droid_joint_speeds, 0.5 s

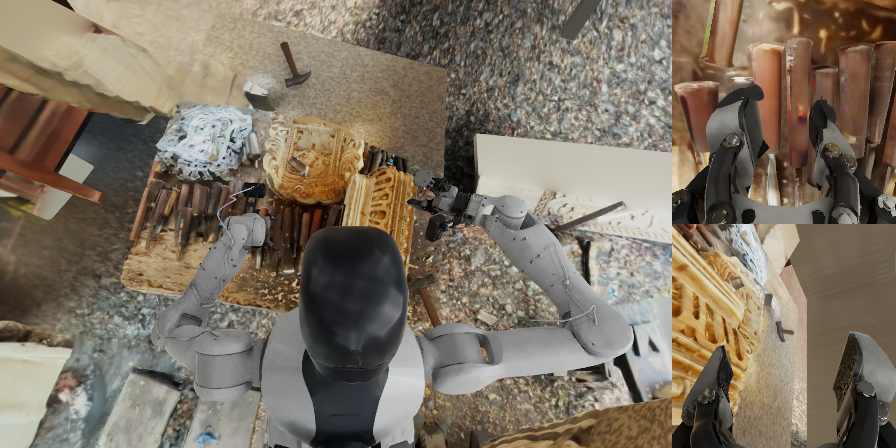R joints -102 12 101 -110 -73 -9 -41, 429 -200 323, 40 91 -13, 39 -4 92, 83. L joints 62 -51 -64 -115 53 31 -81, 457 239 70, 51 -5 -86, -8 -100 1, 34. Camera -21 9 1240, 36 0 -93, -2 -100 0

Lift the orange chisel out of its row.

[-0.56, 0.65, 0.43, 0.23, -0.05, 0.45, -0.13, 0.39, 0.13, 0.27, 0.02, -0.14, -0.23, 0.11, 0.17, 0.76]
